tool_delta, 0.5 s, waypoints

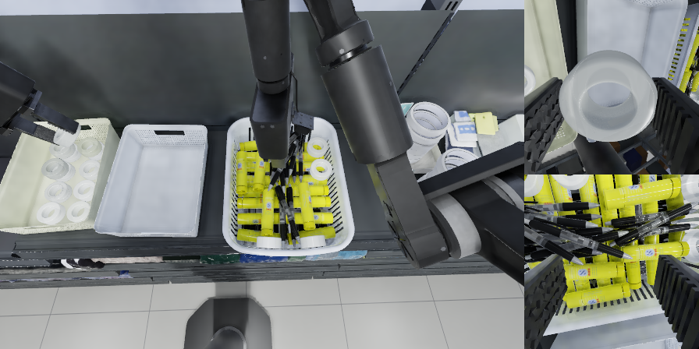R 38 375 239, 14 98 -11, -13 -9 -99, 52. L -354 364 266, 54 84 2, 84 -54 8, 48. Camera 554, 1 89 45, 100 -2 0

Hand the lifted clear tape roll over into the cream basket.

R588476566510561506499 L520420524566504498488
